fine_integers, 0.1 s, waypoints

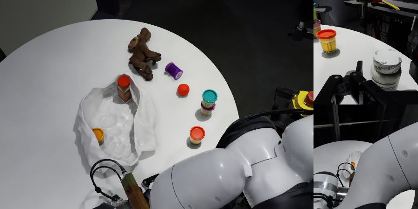R 405 195 64, -61 -75 -25, -78 63 0, 70. Camera 391 425 972, 18 -46 -87, -93 -37 0
40520,19489,6437,8022,-16940,6222,7048

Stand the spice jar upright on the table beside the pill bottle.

42017,17888,11088,8013,-16940,6155,6958
